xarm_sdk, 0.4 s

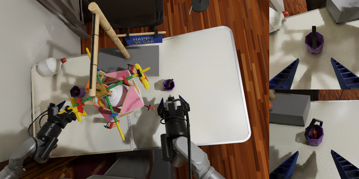R 335 -228 77, 79 11 -61, 15 -99 3, 81. L 307 318 85, 77 -14 -62, -23 -97 -6, 81. Camera 284 -201 903, 11 19 -98, 0 -98 -19
right.set_servo_cartesian([335.4, -227.6, 77.2, 177.2, -52.5, 11.1])
right.set_gripper_position(669)
left.set_servo_cartesian([307.0, 318.0, 85.3, -174.0, -51.4, -18.3])
left.set_gripper_position(663)

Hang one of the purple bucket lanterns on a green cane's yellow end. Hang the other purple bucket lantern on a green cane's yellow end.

right.set_servo_cartesian([369.0, -223.4, 50.1, 178.3, -52.6, 9.7])
right.set_gripper_position(678)
left.set_servo_cartesian([347.4, 310.8, 54.0, -174.0, -51.4, -18.3])
left.set_gripper_position(671)
